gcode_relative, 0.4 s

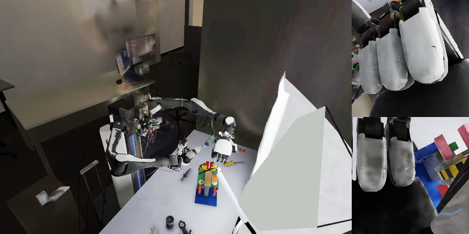R 375 97 243, 66 74 10, 38 -45 80, 89, tips 28 132 77, 32 16 84, 22 77 10, 38 76 -3, 52 74 -17. L 501 69 238, -63 -22 -74, 36 -93 -2, 34, tips 32 -98 75, 33 -38 77, 21 -71 12, 35 -70 -1, 51 -70 -13. Camera 782 -809 1092, -45 72 -53, 85 53 0

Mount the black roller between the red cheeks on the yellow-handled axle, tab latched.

T1 G91 G1 X-4.1 Y-0.6 Z-8.1 A0.7 B0.3 C0.4 S94.0
T2 G91 G1 X0.0 Y0.0 Z0.0 A0.0 B0.0 C0.0 S39.2
